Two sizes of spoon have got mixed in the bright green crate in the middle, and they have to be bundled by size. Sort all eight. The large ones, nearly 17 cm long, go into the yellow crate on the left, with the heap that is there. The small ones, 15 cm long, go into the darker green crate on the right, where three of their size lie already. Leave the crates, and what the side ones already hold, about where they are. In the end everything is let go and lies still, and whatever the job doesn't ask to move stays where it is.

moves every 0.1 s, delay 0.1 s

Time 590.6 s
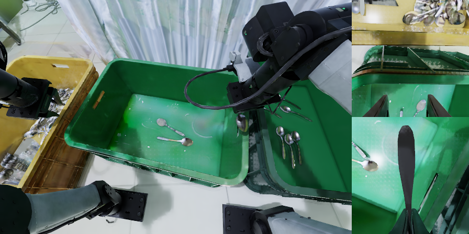C562 R546589302494598519598501521004 L413587304488597522511479597035

R591500482499512494497 L594507518502514494500
R585502483499513494497 L591515519501514495500
R579503484498513495497 L589521522500513495500
R560504487498509496497 L584537524497511496500
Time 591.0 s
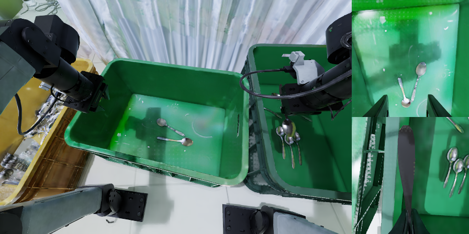C562 R576590297503598518600497500004 L446591310499598522533479592035

R547505492498507498497 L579547524495510498500
R532503497499504498497 L572559522494507499500
R523500499500503498497 L567565521495506500500
R515495501502501498497 L554570518496504501500
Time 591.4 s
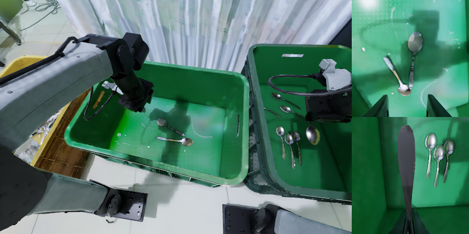C562 R591593294505599512599496490004 L473609316503599511548489587035

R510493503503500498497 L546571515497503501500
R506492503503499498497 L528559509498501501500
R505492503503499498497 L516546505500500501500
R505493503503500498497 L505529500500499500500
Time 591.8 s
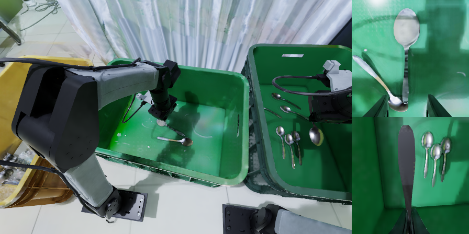C562 R593593293505599512599496489004 L486634319500600502554498584035

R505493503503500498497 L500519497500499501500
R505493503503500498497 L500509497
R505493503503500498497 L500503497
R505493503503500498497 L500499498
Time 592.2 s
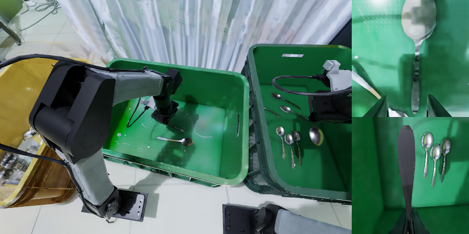C562 R593593293506599512599496489004 L486641319500600501554499584035

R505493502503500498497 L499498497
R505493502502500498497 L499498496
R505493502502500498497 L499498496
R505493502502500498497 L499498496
